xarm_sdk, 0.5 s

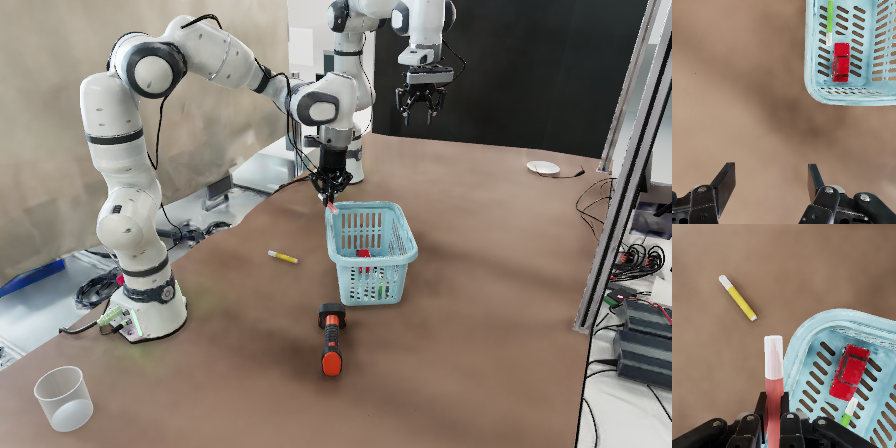R 270 -93 237, -6 -10 -99, 59 80 -12, 14. L 427 169 422, 0 0 -100, -82 -57 0, 63. Camera 882 -1126 857, -43 75 -50, 87 49 0
right.set_servo_cartesian([270.4, -93.2, 236.5, -173.3, 0.6, 143.5])
right.set_gripper_position(133)
left.set_servo_cartesian([426.8, 168.8, 421.6, -179.9, 0.1, -55.6])
left.set_gripper_position(606)

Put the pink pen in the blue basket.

right.set_servo_cartesian([339.1, -107.4, 231.9, -168.4, -0.1, 132.8])
right.set_gripper_position(2)
left.set_servo_cartesian([426.8, 168.8, 421.7, -179.9, 0.2, -55.6])
left.set_gripper_position(603)
